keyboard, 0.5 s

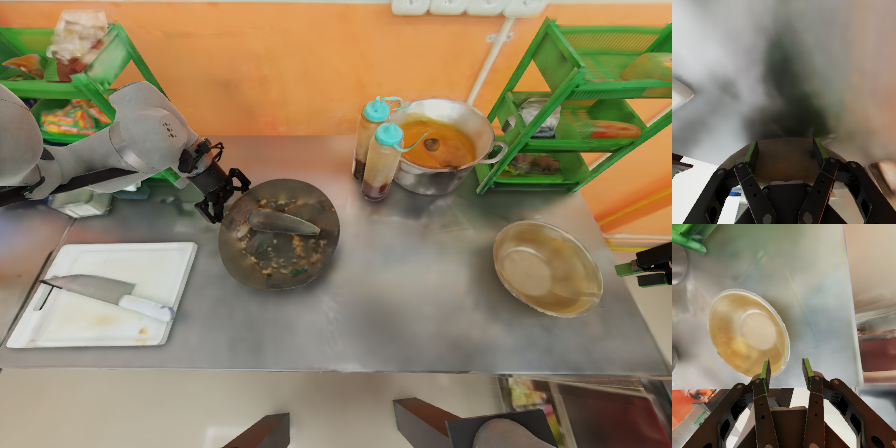R 605 501 157, -30 95 11, 90 31 -31, 53. L -263 589 359, 34 91 -22, 46 5 89, 87. Camera 628, -1 87 49, 100 1 0

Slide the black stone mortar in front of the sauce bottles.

L> d21 f1 s15 k3 q2 l6
